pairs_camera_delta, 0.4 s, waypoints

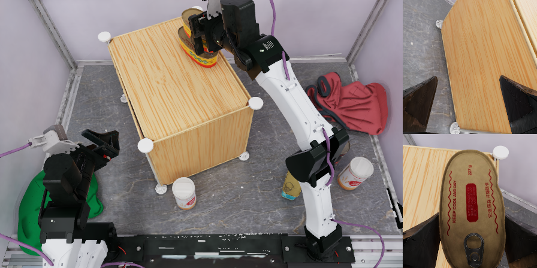R 9 -273 822, -48 -55 68, 86 -46 23, 69. L -266 17 818, -3 -75 66, 80 -42 -43, 84. Camera 961, -3 -50 -86

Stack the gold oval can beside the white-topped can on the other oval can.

R: position x=-7 y=-2 z=+4 rotation rx=+0.5 ry=-1.5 rz=-0.7 grip=-18 | L: rotation rx=+0.1 ry=+0.0 rz=+0.0
